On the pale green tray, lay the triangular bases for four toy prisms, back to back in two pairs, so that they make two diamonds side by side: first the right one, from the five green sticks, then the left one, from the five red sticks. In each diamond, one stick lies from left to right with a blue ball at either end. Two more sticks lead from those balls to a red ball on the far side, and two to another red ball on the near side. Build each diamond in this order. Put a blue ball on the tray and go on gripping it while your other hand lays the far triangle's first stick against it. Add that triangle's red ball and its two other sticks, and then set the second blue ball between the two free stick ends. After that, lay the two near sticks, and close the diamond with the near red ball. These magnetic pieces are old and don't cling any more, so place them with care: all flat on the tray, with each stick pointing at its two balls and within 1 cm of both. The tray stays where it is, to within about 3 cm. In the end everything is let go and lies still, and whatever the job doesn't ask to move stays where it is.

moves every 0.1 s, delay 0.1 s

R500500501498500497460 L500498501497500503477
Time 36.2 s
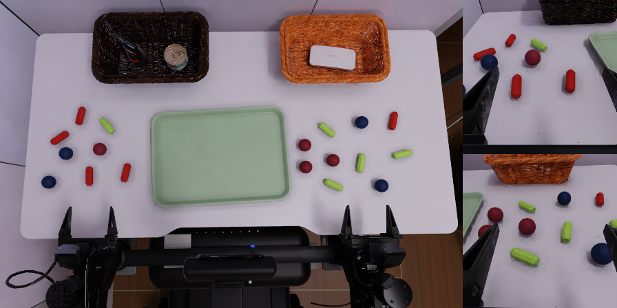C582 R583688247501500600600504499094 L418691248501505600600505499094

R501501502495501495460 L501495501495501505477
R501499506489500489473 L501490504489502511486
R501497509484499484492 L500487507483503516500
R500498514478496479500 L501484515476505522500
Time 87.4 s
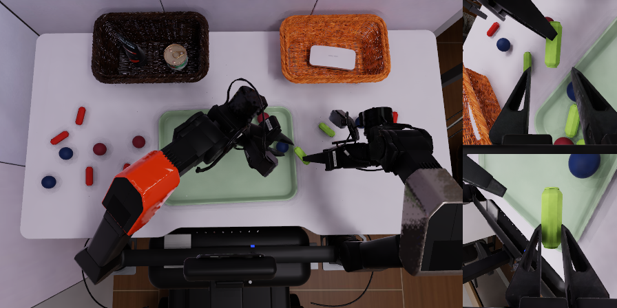C582 R548694276423564504563574523017 L538687281583552481447564444036

L511508495
L507505495
L504502496
L502499498
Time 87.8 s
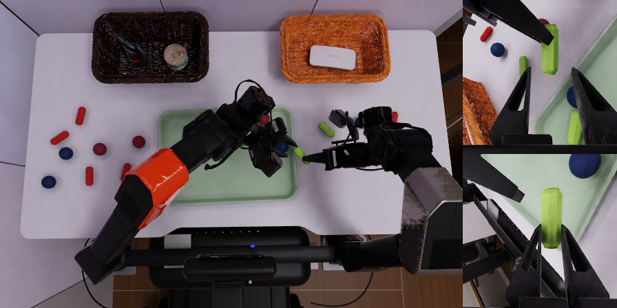C582 R548694276423563504562575523017 L540690280582553478444563446036

L502498498
L501499498
hold
hold
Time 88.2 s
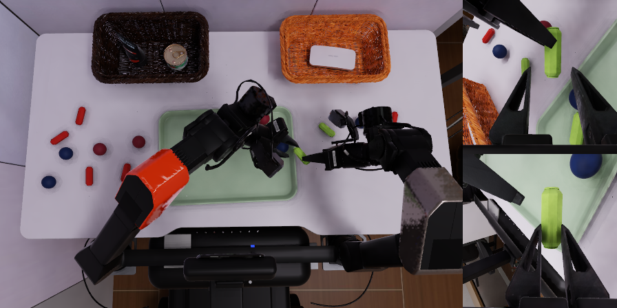C582 R548694276423563504562575523017 L541689280582553478445564447036

hold
L505504497
L509508496
L514512494
L517515494
L514512495
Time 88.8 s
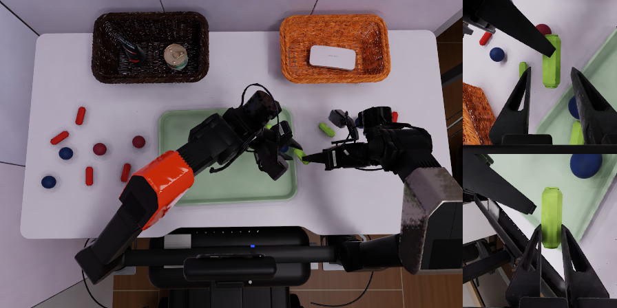C582 R548694276423563504562575523017 L544692278582553478444563446036

L510508497
L505503500
L502500501
hold
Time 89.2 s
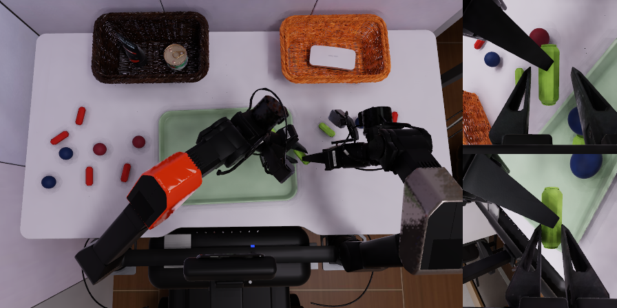C582 R548694276423563504562575523017 L548695277581554478444563446036

hold
L501499501500499499464
L501499501500499499464
L500501500500500500478
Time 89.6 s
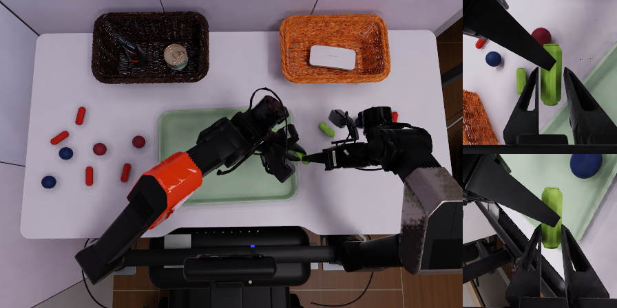C582 R548694276423563504562575523017 L548695278582553478445563446020

L499500499500500500484
L499501499500500501484
L500500500500500500484
L500501500
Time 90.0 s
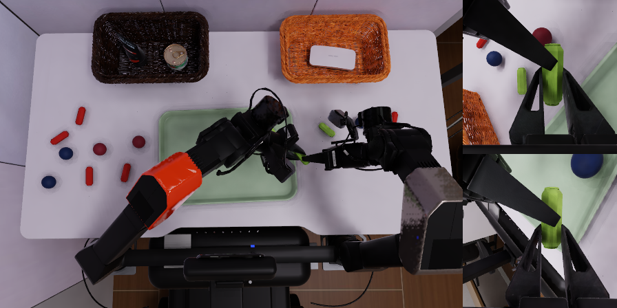C582 R547694276422563504562575523017 L548695278582553479445564446017

hold
hold
hold
hold
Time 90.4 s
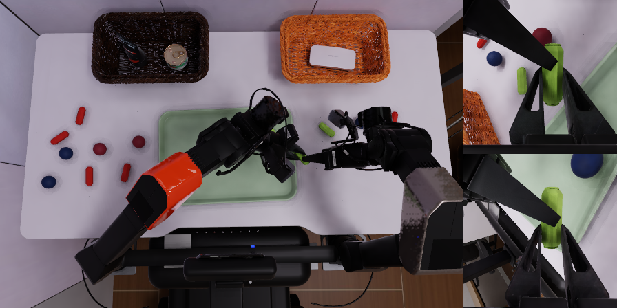C582 R547694276422563504562575523017 L548695278582553479445564446017

R501500500500500500519
R501500500500500500519
R505497500500501500516 L496501505
R508494500 L493502510
R511491500501500499500 L489505515
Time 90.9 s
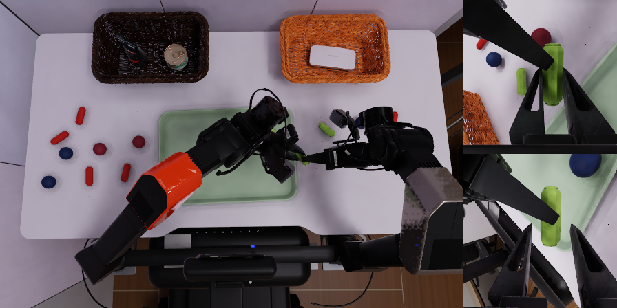C582 R549693276423563504562575523034 L548695278582553478445564447017

R513491500501500498500 L486506520499498501490
R516495501503505491500 L486505516495492504490
R518500503505508485500 L488503510492487506490
R528498505511516478500 L484500506487477511490
